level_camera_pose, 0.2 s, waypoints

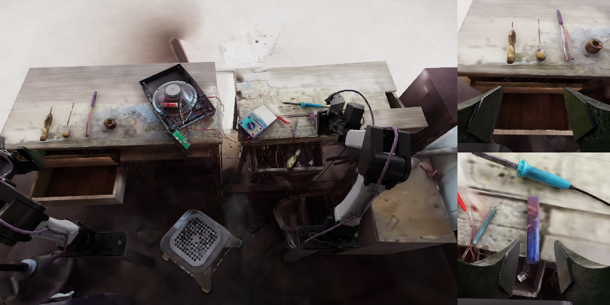R 390 893 617, -21 54 81, 96 -3 26, 50. L -696 790 421, -5 25 97, 100 -2 5, 87. Camera 933, 0 88 47, 100 0 0
R598723404479554581596497526050 L326698355495525597600498505087

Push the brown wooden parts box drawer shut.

R593708397486544589598492520036 L326698355495525597600499505087
